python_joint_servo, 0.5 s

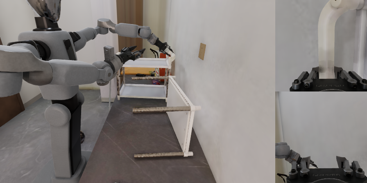R joints -150 -31 99 126 90 29 7, 475 23 516, 56 79 24, 83 -54 -15, 58. L joints 121 26 -75 -75 -15 10 31, 732 506 393, 80 6 -59, -60 3 -80, 32. Camera 514 -856 646, -5 91 -41, 100 6 0
right.servo_j([-2.626, -0.535, 1.726, 2.197, 1.565, 0.498, 0.116])
right.gripper.move(0.058)
left.servo_j([2.116, 0.459, -1.308, -1.312, -0.255, 0.178, 0.546])
left.gripper.move(0.032)

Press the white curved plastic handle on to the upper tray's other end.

left.servo_j([2.133, 0.456, -1.305, -1.316, -0.256, 0.176, 0.526])
left.gripper.move(0.000)
